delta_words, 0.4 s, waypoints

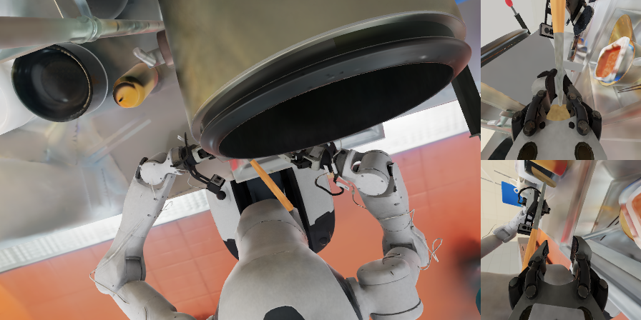R 131 909 -321, -89 44 11, 45 80 40, 44. L -8 903 -296, 90 -17 40, 22 97 -8, 10. Camera 1059, 1 93 -37, 100 -1 0

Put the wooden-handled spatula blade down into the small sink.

R up 20 tipnear 7 cw 1 tipleft 4 open 1 L right 24 up 6 away 10 tipaway 6 cw 5 tipleft 2 close 10
